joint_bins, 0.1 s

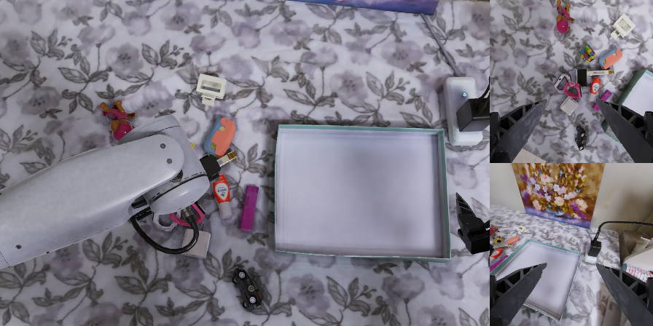R joints 13 26 -45 -132 65 15 -7, 360 -299 205, 80 22 -56, 28 -96 2, 78. L joints 22 -38 -5 -115 -155 -5 85, 355 150 140, 12 7 -99, 52 -86 1, 78. Camera 97 40 1091, 32 1 -95, 3 -100 0

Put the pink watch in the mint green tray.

128 128 128 128 128 128 128 255 130 123 130 133 130 119 127 127
